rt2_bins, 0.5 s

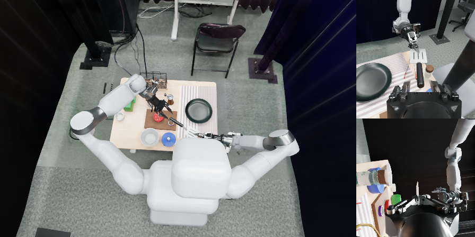R 320 -72 167, 13 99 7, 7 -8 99, 2. L 408 93 249, -36 -62 -69, -90 42 9, 45. Camera -21 28 1351, 35 1 -94, 5 -100 1

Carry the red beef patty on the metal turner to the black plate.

0 128 128 128 128 128 128 255 124 121 120 128 128 128 122
